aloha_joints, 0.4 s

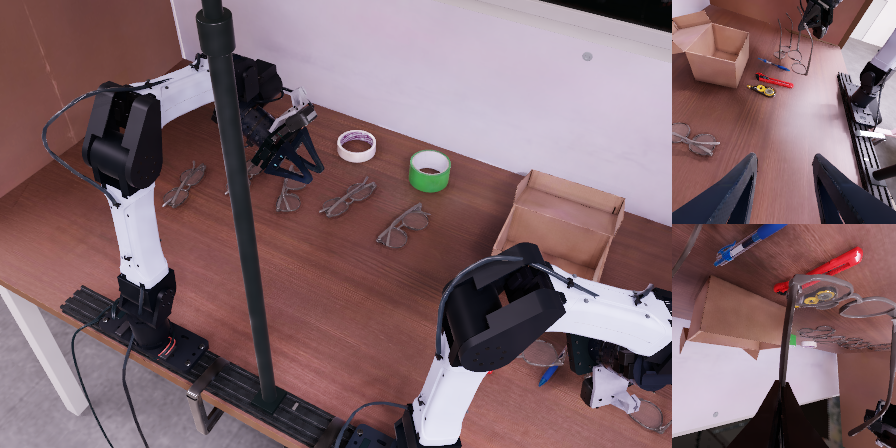R joints -54 96 70 -72 -51 77, 268 -387 173, 57 54 -62, -71 71 -3, 3. L joints -1 96 82 -76 63 75, 297 96 258, -2 -89 -45, -97 -10 24, 40. Camera -430 -374 1021, 60 35 -72, 50 -87 0
[-0.023, 1.679, 1.439, -1.332, 1.097, 1.301, 0.42, -0.940, 1.682, 1.223, -1.252, -0.888, 1.347, 0.03]

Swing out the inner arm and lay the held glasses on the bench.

[0.002, 1.695, 1.451, -1.355, 1.096, 1.321, 0.42, -1.101, 1.882, 1.391, -1.385, -0.866, 1.229, 0.00]
